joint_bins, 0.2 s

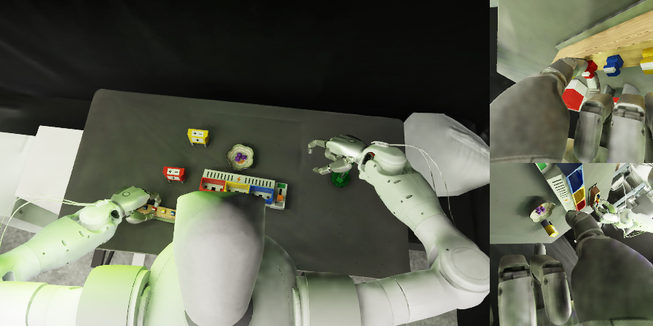R joints 96 -76 -20 94 -78 10 29, 423 -263 190, -10 57 -82, -99 -17 0, 50, tips -55 -60 201, -53 -120 201, -29 -73 101, -9 -77 96, 10 -85 87. L joints 102 -87 -51 115 -102 -11 2, 295 247 53, -5 -34 -94, 99 -16 0, 9, tips -40 87 191, -42 105 191, -23 80 98, -2 81 92, 15 86 84. Camera 33 -36 1199, 35 -1 -94, 1 -100 1

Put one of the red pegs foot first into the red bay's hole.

128 128 128 128 128 128 128 141 128 128 128 128 128 128 128 128 128 128 128 128 128 128 128 128 128 128 128 128 128 128 19 128 128 128 128 128 128 128 128 128 128 128 128 128 128 128
